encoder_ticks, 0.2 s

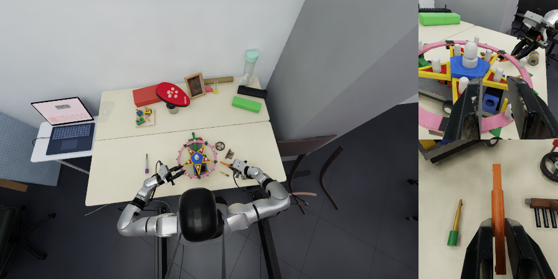R joints -39 -88 76 -5 59 -17 27, 253 -167 42, 41 69 -60, 88 -47 5, 11. L joints -11 76 -27 -17 -69 -7 -42, 242 93 136, 39 -91 -12, -89 -41 19, 22. Camera 45 -41 994, 38 -2 -93, -9 -100 -2
1601,1049,2914,1995,2722,1860,2359,11,1924,2909,1744,1854,1264,1973,1568,22

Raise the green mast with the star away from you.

1604,1100,2871,2121,2789,1713,2470,0,1895,2883,1750,1781,1153,2036,1693,27
